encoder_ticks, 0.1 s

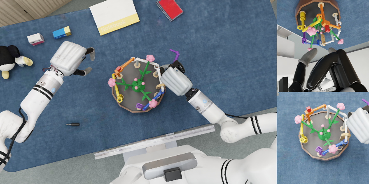R joints 22 -88 12 -119 -81 63 245, 368 -133 219, 55 -15 -82, 53 82 21, 8, tips -19 104 109, -36 114 135, -30 83 79, -44 83 63, -60 81 54. L joints -37 -48 -37 -101 112 18 -33, 430 162 298, -26 -62 -74, 85 -51 13, 25, tips 17 97 121, 42 120 139, 32 81 77, 43 81 61, 56 86 48. Camera 225 42 1008, 10 -2 -99, -24 -97 0
2302,1047,2186,697,1128,2762,4832,8,-19,104,109,-36,114,135,-30,83,79,-44,83,63,-60,81,54,1627,1501,1624,900,3324,2258,1671,25,17,97,121,42,120,139,32,81,77,43,81,61,56,86,48

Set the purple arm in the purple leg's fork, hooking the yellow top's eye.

2350,1053,2215,691,1161,2739,4803,0,-19,104,110,-36,114,135,-30,83,79,-44,83,63,-60,81,54,1563,1536,1648,904,3354,2254,1633,22,17,97,121,42,120,139,32,81,77,43,81,61,56,86,48
